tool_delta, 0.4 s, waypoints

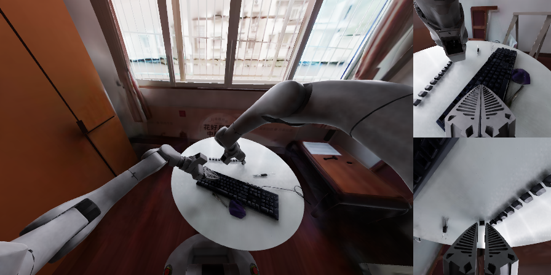R 253 605 565, 51 82 28, -48 0 88, 21. L 59 588 424, 77 63 8, 9 1 -100, 0. Base. Camera 633, 0 57 82, 100 0 0

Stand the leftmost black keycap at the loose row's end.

R500500504500501499501 L495500501500499499500 B500500500
